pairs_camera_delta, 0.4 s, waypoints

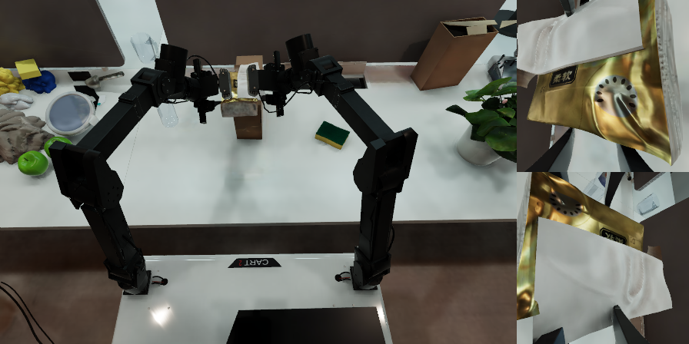R 5 -232 830, -63 -2 77, -5 -100 -7, 35. L -113 -220 835, 56 -9 82, 8 100 5, 35. Camera 835, 0 -51 -86

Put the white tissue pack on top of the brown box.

R: position x=+0 y=-34 z=+27 rotation rx=-0.8 ry=-2.5 rz=-0.9 grip=-1 | L: position x=+22 y=-39 z=+23 rotation rx=+0.1 ry=+3.8 rz=+2.0 grip=+1
